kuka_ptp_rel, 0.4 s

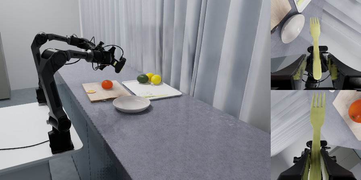R joints 19 87 -66 82 47 30, 338 -17 221, 38 89 -26, -58 1 -81, 17. L joints -6 88 -67 -83 59 -25, 336 54 223, 36 -89 -28, 57 -3 82, 40. Camera -110 -1232 480, 43 84 -33, 89 -46 0

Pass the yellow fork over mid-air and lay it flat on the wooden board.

R: GRIP(0.0)
L: PTP_REL {A1 -3.43, A2 3.42, A3 -2.73, A4 -0.94, A5 -2.04, A6 -0.36}
L: GRIP(28.3)
